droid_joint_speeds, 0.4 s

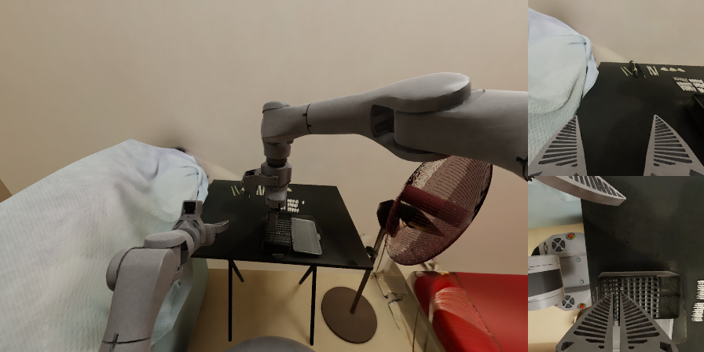R joints 26 -6 -110 -64 42 -61 59, 419 -8 91, 0 0 -100, 99 -14 0, 7. L joints 81 -1 2 -136 1 67 1, 441 216 83, 84 0 -54, 0 -100 0, 119. Base. Camera -116 26 598, 86 0 -50, 0 -100 0

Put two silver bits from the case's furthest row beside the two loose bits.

[0.00, 0.00, 0.00, 0.00, 0.00, 0.00, 0.00, 0.93, 0.00, 0.00, 0.00, 0.00, 0.00, 0.00, 0.00, 0.01, 0.044, 0.012, 0.000]
